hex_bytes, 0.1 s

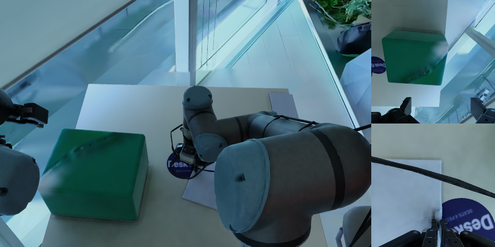R 31 950 655, 0 100 0, -93 0 36, 7. L -341 551 490, -2 88 48, -100 -2 -1, 88. Camera 975, 0 75 66, 100 0 0

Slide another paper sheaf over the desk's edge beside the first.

7C777D800800801785FFF800800800800800800000
